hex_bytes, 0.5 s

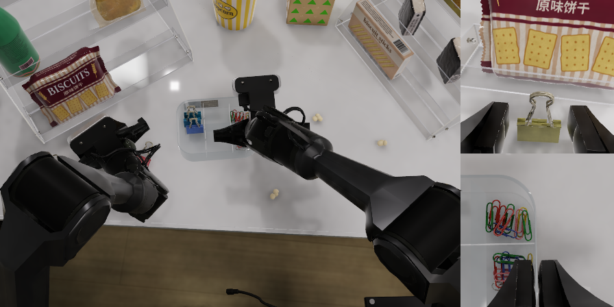R 50 806 354, -3 91 42, 100 -1 8, 2. L -253 828 365, -56 41 72, 79 0 61, 42. Camera 850, 0 93 36, 100 0 0

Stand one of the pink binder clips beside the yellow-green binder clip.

800800800800800800FF396B7CD61761B7916DA876
